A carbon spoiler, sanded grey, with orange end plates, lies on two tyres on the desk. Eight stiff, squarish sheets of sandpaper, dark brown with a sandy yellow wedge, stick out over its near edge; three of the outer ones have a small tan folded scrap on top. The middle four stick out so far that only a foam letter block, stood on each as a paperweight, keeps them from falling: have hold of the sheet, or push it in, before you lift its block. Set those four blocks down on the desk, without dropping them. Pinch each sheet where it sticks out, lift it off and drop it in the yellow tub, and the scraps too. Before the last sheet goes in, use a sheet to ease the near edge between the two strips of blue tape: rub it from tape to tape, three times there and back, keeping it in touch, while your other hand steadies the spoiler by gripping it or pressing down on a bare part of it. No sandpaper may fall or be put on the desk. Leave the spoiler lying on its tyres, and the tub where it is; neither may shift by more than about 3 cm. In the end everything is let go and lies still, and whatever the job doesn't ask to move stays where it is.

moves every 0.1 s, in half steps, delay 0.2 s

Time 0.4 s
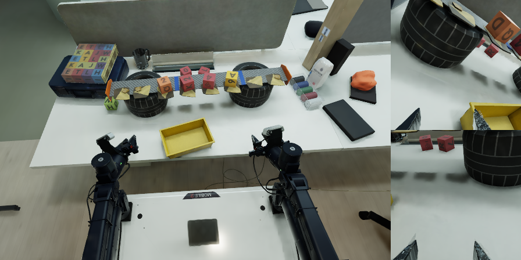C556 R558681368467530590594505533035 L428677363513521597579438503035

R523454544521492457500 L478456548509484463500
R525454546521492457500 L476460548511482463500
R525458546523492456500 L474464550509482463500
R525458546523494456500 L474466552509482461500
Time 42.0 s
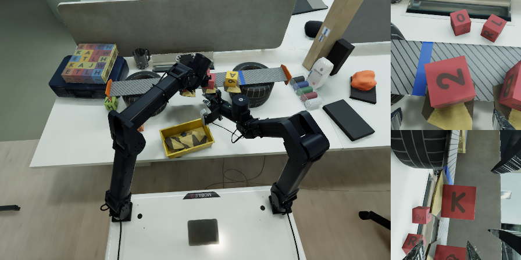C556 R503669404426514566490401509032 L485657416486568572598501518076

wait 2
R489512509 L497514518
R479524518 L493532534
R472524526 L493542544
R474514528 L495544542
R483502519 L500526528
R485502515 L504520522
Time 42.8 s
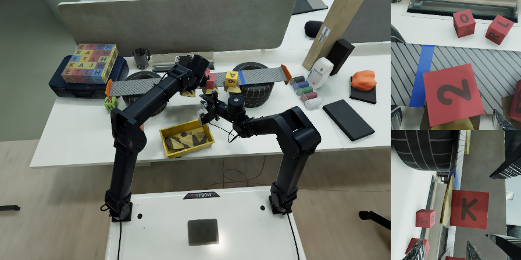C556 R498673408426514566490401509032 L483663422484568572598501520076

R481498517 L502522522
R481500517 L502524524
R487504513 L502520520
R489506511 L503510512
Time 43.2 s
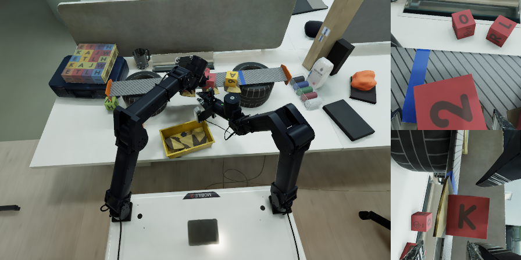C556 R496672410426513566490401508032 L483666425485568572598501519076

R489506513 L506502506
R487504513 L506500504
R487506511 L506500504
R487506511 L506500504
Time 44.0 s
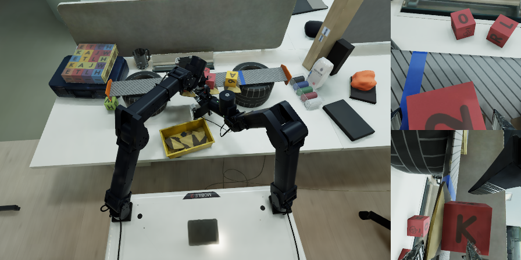C556 R492673414426513566490401508032 L483667427486568572598501519076

R498504502
R498504502
R498504502
hold
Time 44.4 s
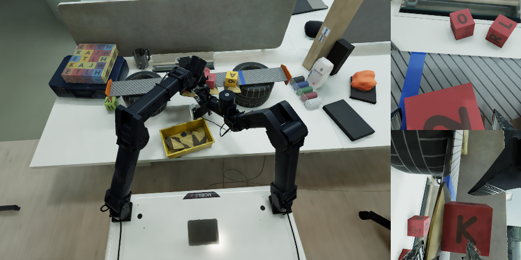C556 R492673414426513566490401509032 L483667427486568572598501518076

hold
hold
hold
R500500500500500500468 L500500500502500500460
R500500500500500500468 L500500500502500500460
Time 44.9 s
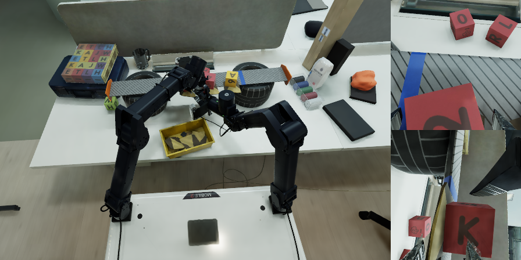C556 R492673414426514566490401509032 L483667427486568572598501518076

R500500500500500500482 L498500498500498500468
L498498498500498500486
L498498498500500500486
L498500498500500500486
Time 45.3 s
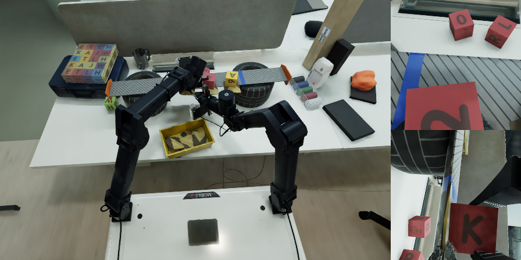C556 R492673414426514566490401509000 L483668428486568572598500518045

hold
hold
L498492498
L498488496
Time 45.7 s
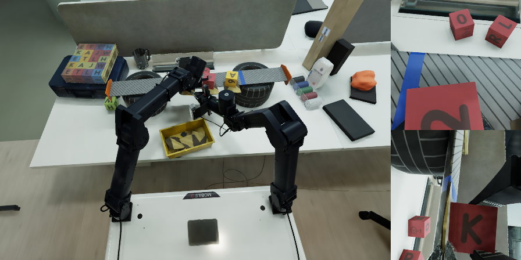C556 R492673414426514566490401509000 L483668428486568572598500518045

R502498498 L493478489
R500496496 L489468485
R501492484498498496500 L478468476502502500490
R504488474494496494500 L466476469502504500490
R501488454493492487500 L456488467504506500490
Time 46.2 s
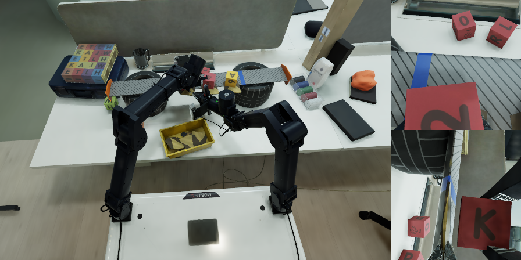C556 R492672414426514566490401509000 L481664425486568572598501518045

R500490442491488483500 L454496466504508498490
R499500430490484477500 L455504464504508496490
R499512428486482475500 L457510465506508496490
R498524426484480473500 L457514465506510498490
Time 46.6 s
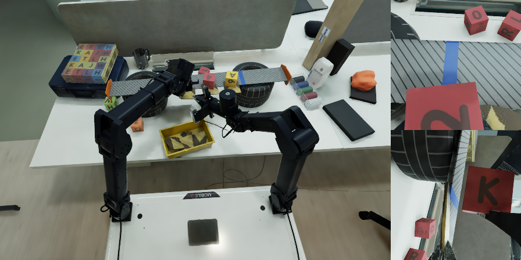C556 R492670404424525561480403514000 L471663416488568573599501515045

R498528426484480473500 L459514465506510498490
R498532426486480473500 L461516465506510498490
R497534428486480473500 L461518465506508496490
R495538431486480473500 L463522465504508496490
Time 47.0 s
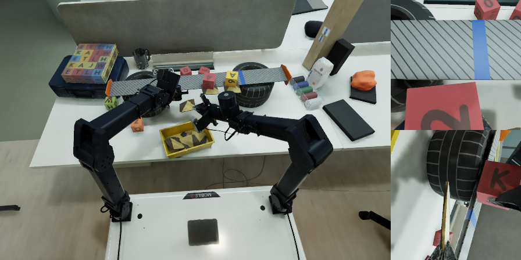C556 R492674391424543549462410521000 L461667407491566575599501511045

R495540433486480473500 L463524465504510498490
R490542443486482475500 L465526463506510498490
R490544451488482475500 L465526463506510498490
R487552463488482475500 L465528465506510498490
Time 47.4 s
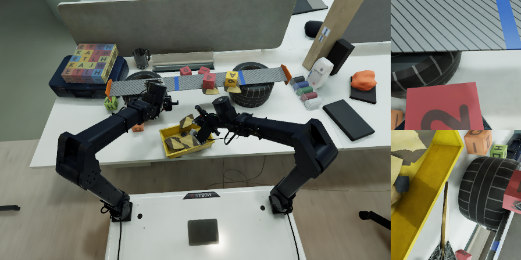C556 R491682379428560535445420524000 L453672399495565576600500507045

R484560469486482475500 L465530465506510498490
R491538481491490485500 L467532465504510498490
R497514490498494494500 L467532465504510498490
R500498498 L469536466506510498490
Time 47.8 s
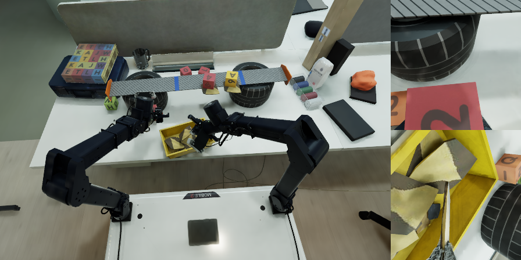C556 R489690373434571524434429525000 L445678391497564577600500503045

R498496500 L469538466506510498490
R498498500 L472540468506510498490
R500498498 L476540470506510498490
R500498498 L484544475506510498490
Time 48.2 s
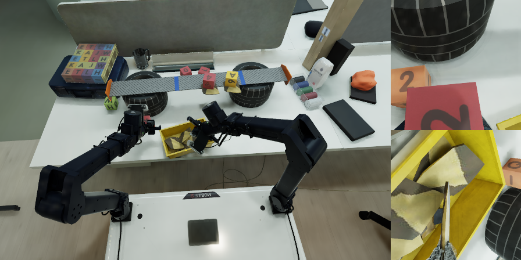C556 R489691373434572523432431524000 L437687382501563578600500499045

L489540483506510500490
L496526494504508500490
L500520500504506498490
L502524500504506498490
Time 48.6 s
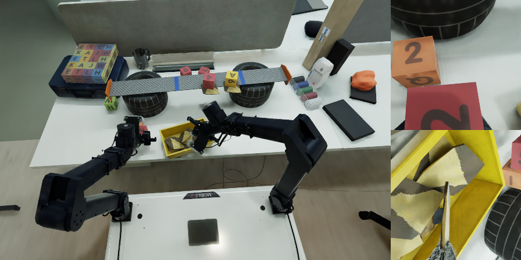C556 R489691373434572523432431523000 L433696377504562578600500495045

L502526498504506498490
L504516502
L504510504
L504510504
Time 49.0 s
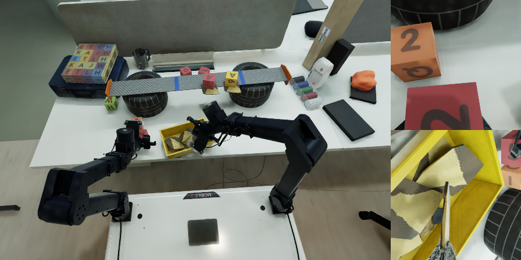C556 R489691373434572523432430523000 L433700376505561579600500494045

L504514504
L504514504
L504514504
L506508504
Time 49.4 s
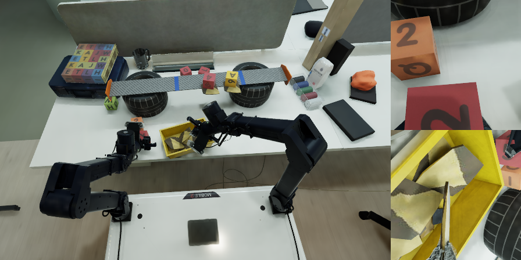C556 R489691373434572523432430523000 L433703376505561579600500494045

L506502504
L504500502
hold
L504500502
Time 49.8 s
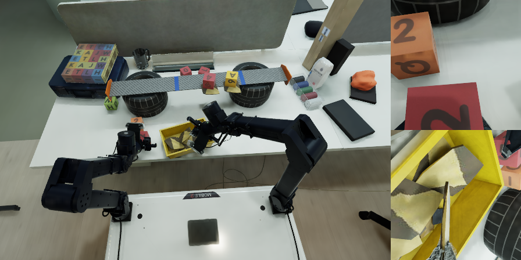C556 R489691373434572523432430523000 L433704377505560580600500494045

L504500502
L504500502
hold
hold
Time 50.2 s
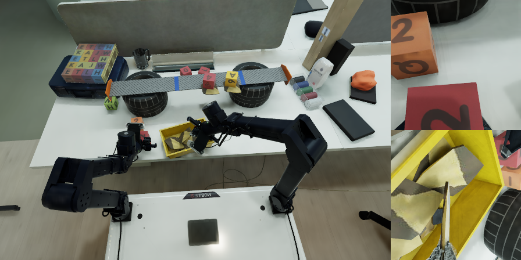C556 R489691373434572523432430523000 L433704377506560580600499493044

hold
R500498500500500500540 L500500500500500500523
R500498500500500500540 L500500500500500500523
R500490500500500500540 L500500500500500500516
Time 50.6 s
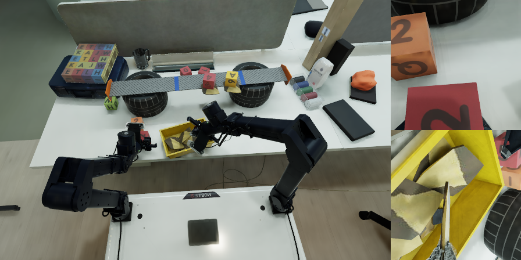C556 R489691373434572522432430523011 L433704377506560580600499493050

R502480500500500500527
R506466502498506502514
R510456505496510504505
R513456509493520508500
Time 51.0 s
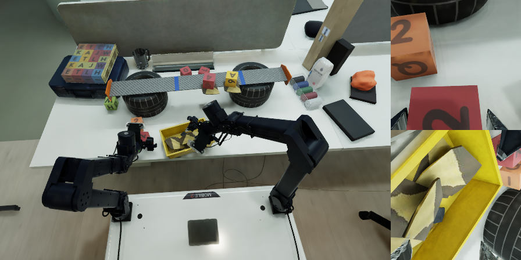C556 R489688372434572522432430524057 L433704377506560580600499493066

R517462515491528511500
R520470522489536513500
R522476526487540515500
R522476530487540515500
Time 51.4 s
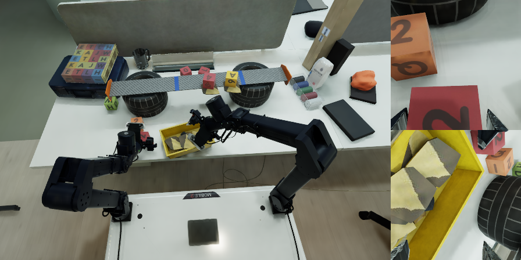C556 R492681374433569528441428536058 L433704377506560580600499493066

R522476532487542517500
R524478532487542517500 L500494498
R524478532487542517500 L500486496
R524478532487542517500 L501472490
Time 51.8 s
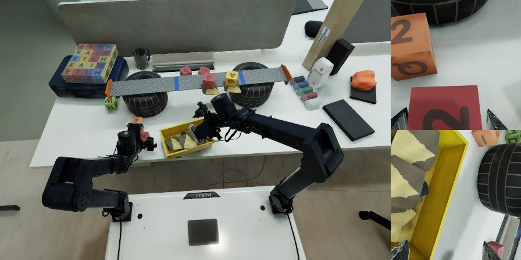C556 R496677378435566538458427555058 L433704377506560580600499493066

R524480532487542517500 L501462488498500502500
R526480532487544517500 L513458489501504508500
R525478534489544517500 L521458492503508514500
R525476534489544519500 L536462503508512521500
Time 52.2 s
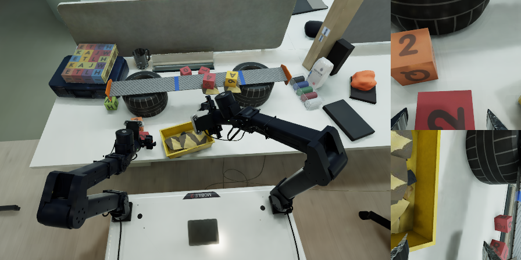C556 R500674383440564548480430569058 L435696376507558581600501491066

R525474536489544519500 L545466511512514525500
R525474536489544519500 L551470518514514529500
R527476534489544517500 L552468524518514529500
R530480532487544517500 L556468526520514530500
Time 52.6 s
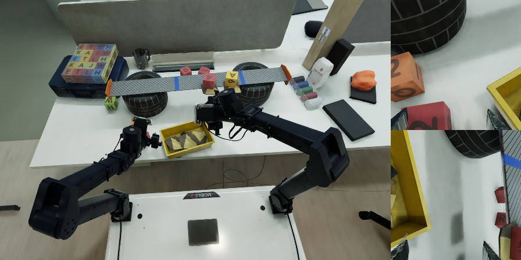C556 R504671387447563557503434575058 L443691376508555583597513482066

R530480532487544517500 L558468524520516528500
R528482532487542517500 L558468526522516528500
R528484532487542517500 L558468526522516528500
R530484532487544517500 L560470527520516528500
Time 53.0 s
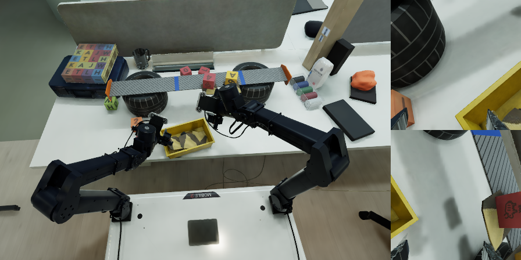C556 R510667393457563565531443576058 L456685381510546588589535472066

R530484532487544517500 L562470527520516528500
R530486532487544517500 L562472527522516530500
R530488532487544517500 L564470525522516530500
R530486532487544517500 L564470525522518530500
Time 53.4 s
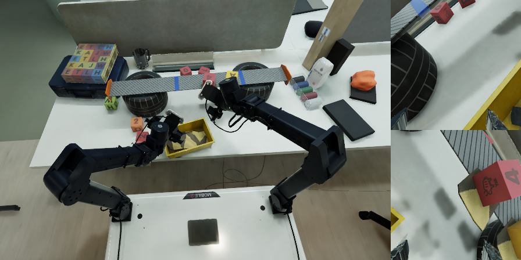C556 R514664398467565569555454569058 L469681386514538592577554466066

R530486532487544517500 L564470527522518530500
R532488532487544515500 L564474527520518530500
R532490530487544515500 L566472525520518528500
R532490530487544515500 L566474525520518528500
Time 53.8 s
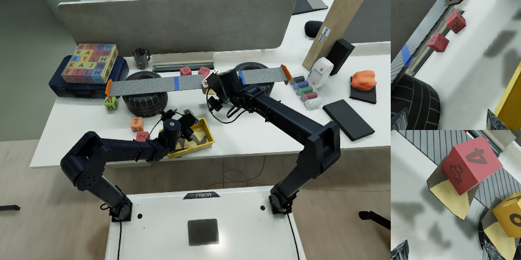C556 R519661404478568570575466556058 L482677390520530593561571465066

R532488530487544515500 L566474525520518530500
R532490530487544515500 L566476523520518530500
R532492529487544515500 L568476523520520528500
R532494529487544515500 L568478523520520528500
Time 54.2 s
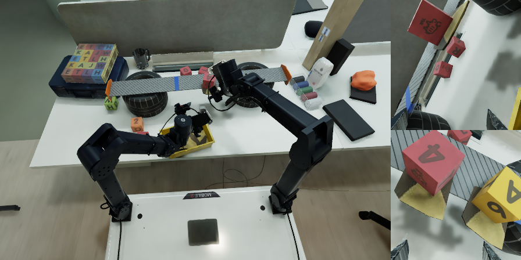C556 R523659410489573568590478538058 L495674395526523594542585468066

R532494530487544515500 L568476523520520528500
R530496530487542515500 L568478523520520528500
R530498528487542513500 L568478523518520527500
R521500518493528508500 L543486513513512519500
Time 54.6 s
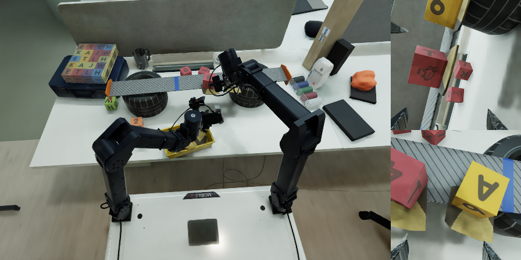C556 R528657415498578563598490515058 L508670400534517592522594474066

R519504515494526506500 L537490511511512517500
R519502519494526506500 L539492515511512517500
R519504519493526508500 L541490515511512517500
R517504511496518504500 L527494508505508512500
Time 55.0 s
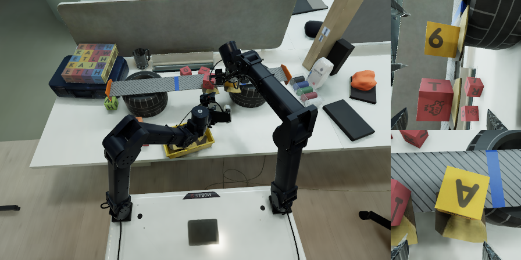C556 R530657419503581558600497500058 L516668404540514590509598481066

R510500507498510500500 L524496506505508510500
R504500504 L521496508505506508500
L521496508505506508500
L517494507504506506500
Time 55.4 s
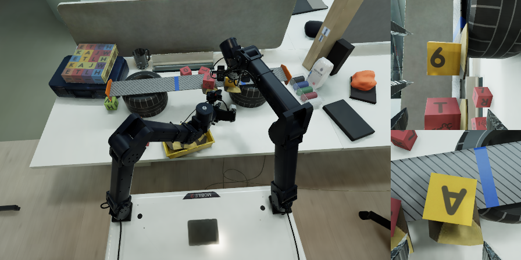C556 R532657420506583556600499492058 L521668406543514589501599484066

L518496505504506506500
R504498502 L515498507504504506500
L515498507504504506500
L512496505502504506500
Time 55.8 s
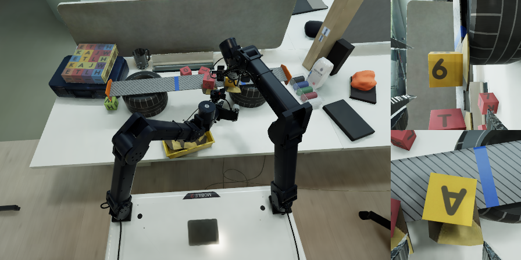C556 R532657421506583556600498492058 L524667407545513588497599487066

L508496503
hold
hold
hold
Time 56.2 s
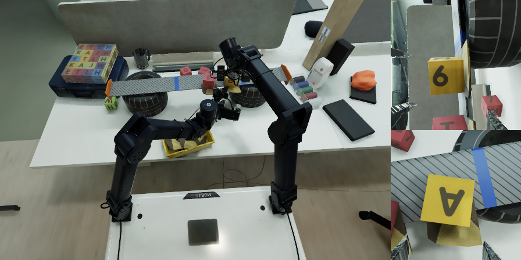C556 R533657421507582556600498491058 L526667408547514587493599488066

hold
hold
R501508510502500500519 L505510508500500498467
R502514520500500500519 L511522517500500498467
